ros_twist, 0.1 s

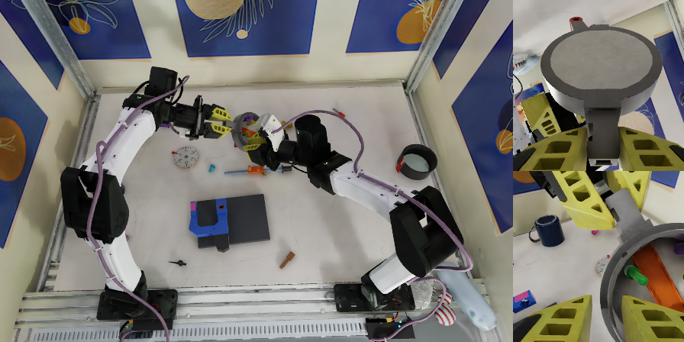R 344 6 229, 41 86 -29, 90 -44 -4, 19. L 383 57 267, 4 -93 -38, 93 -10 34, 18. Camera -175 -7 977, 51 0 -86, -3 -100 -1

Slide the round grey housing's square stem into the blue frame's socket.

right_twist: {linear: {x: 0.004, y: -0.003, z: 0.003}, angular: {x: -0.07, y: -0.01, z: -0.04}}
right_gripper: {position: 0.000}
left_twist: {linear: {x: 0.000, y: 0.000, z: 0.000}, angular: {x: -0.01, y: -0.03, z: -0.04}}
left_gripper: {position: 0.000}
